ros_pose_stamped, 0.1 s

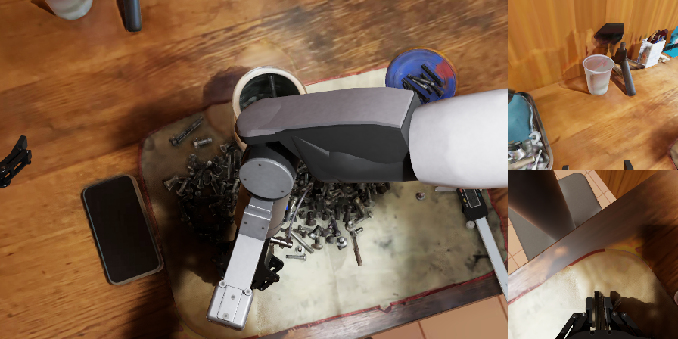R 261 36 37, -38 19 -91, 43 90 0, 14. L 466 331 127, 79 -21 -58, -25 -97 1, 70. Camera 115 37 1056, 29 -3 -96, -12 -99 0
right_pose: {position: {x: 0.2611, y: 0.0362, z: 0.0372}, orientation: {x: -0.217, y: -0.952, z: -0.050, w: 0.211}}
right_gripper: {position: 0.0139}
left_pose: {position: {x: 0.4659, y: 0.3310, z: 0.1271}, orientation: {x: 0.882, y: -0.109, z: 0.455, w: 0.062}}
left_gripper: {position: 0.0704}

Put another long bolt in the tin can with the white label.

right_pose: {position: {x: 0.2464, y: 0.0419, z: 0.0244}, orientation: {x: -0.205, y: -0.954, z: -0.046, w: 0.212}}
right_gripper: {position: 0.0132}
